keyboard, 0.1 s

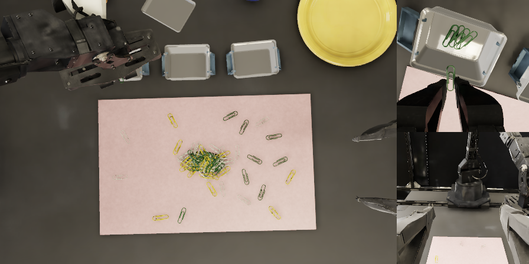R 179 539 -5, -100 -8 -2, -2 -2 100, 62. L -145 798 150, -3 100 -2, 93 4 35, 6. Camera 862, -2 100 7, 100 2 0

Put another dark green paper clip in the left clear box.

L> f4 w3 x4
